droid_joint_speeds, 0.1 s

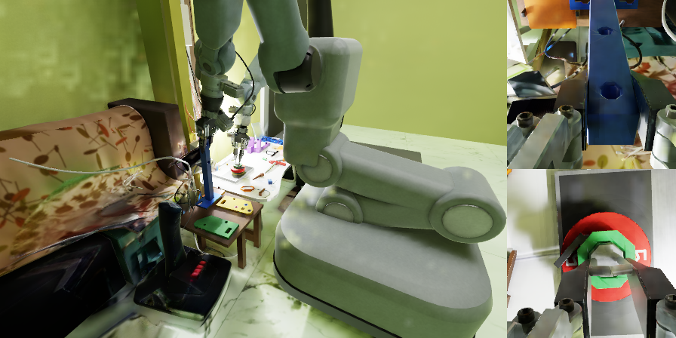R joints -132 -57 69 115 76 -30 -12, 349 -66 82, 1 27 -96, 100 -5 -1, 23. L joints 67 54 -34 -146 7 -16 35, 283 230 255, 26 1 -97, -2 100 0, 24. Camera -223 800 567, 44 -77 -46, -87 -49 -1

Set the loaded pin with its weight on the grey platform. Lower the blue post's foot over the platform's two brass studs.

[0.02, -0.04, -0.09, -0.01, 0.03, 0.06, 0.04, 1.00, 0.00, 0.00, 0.00, 0.00, 0.00, 0.00, 0.00, 1.00]
